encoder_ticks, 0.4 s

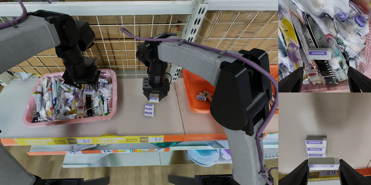R joints 33 133 114 -82 -7 38, 328 -70 70, -22 0 -98, -10 -100 2, 41. L joints -18 113 100 -79 0 -13, 344 196 140, -4 1 -100, -9 -100 -1, 62. Camera 56 2 554, 53 -1 -85, -2 -100 0
2425,3560,3347,1114,1967,2482,41,1841,3329,3181,1144,2052,1900,62

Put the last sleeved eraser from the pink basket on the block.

2429,3600,3371,1113,1939,2494,31,1854,3307,3134,1186,2053,1921,62
